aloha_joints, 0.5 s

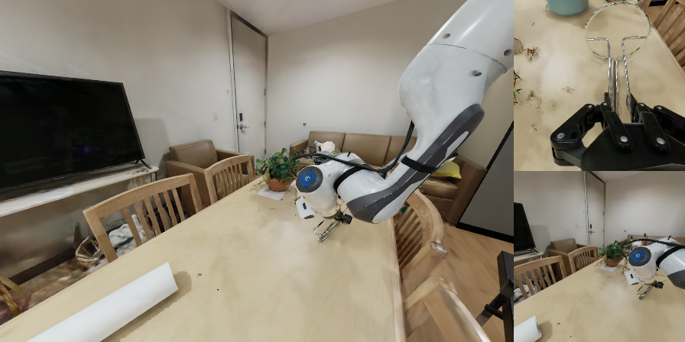R joints 7 44 4 -108 -63 125 -35, 581 -41 55, 6 -71 -71, -100 -8 -1, 34. Camera 366 503 456, 74 -56 -37, -60 -80 -1
[0.118, 0.766, 0.063, -1.891, -1.100, 2.182, -0.619, 0.38]

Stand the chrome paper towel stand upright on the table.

[-0.145, 0.505, 0.207, -2.053, -0.807, 2.383, -0.989, 0.00]
